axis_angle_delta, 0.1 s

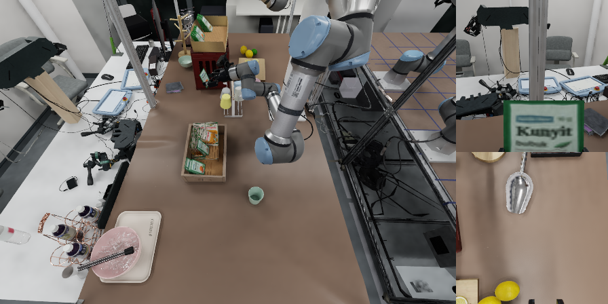R 414 -850 431, 4 -8 -100, -7 -99 8, 24. L 549 103 308, 89 -21 -40, -23 -97 0, 75. Camera 382 1113 1013, 2 -57 -82, -100 -3 -1

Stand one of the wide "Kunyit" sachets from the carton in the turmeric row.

right position: 0.0 0.0 0.0; gripper: 2.5
left position: -1.7 -8.5 8.8; rotation: -0.25 -0.91 -0.32 5.9; gripper: 4.8
